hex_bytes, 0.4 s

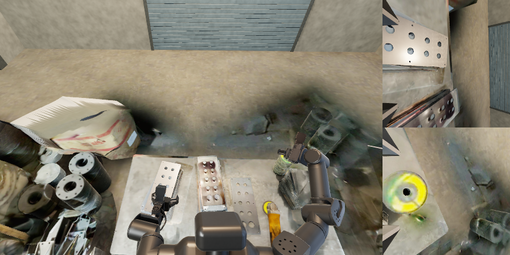R 601 1045 656, 23 86 45, 89 0 -46, 99. L -136 1087 439, 15 60 79, 99 -2 -17, 107. Camera 1264, 0 76 65, 100 0 0

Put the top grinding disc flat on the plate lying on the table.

86781B93C800800800123800800800800800800000
